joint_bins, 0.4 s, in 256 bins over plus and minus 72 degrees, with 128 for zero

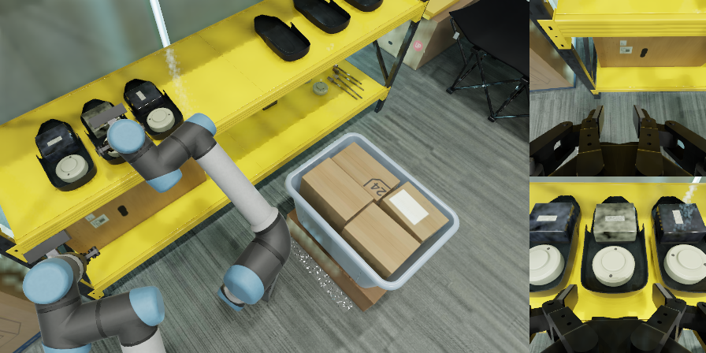R joints -195 -102 59 -89 -99 10, 446 -273 686, 59 -32 -74, -48 -88 0, 85. L joints -232 -108 66 -76 -79 -20, 370 72 618, 43 -24 -87, -49 -87 0, 35. Camera -183 142 1503, 19 -48 -86, -93 -38 0

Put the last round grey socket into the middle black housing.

done
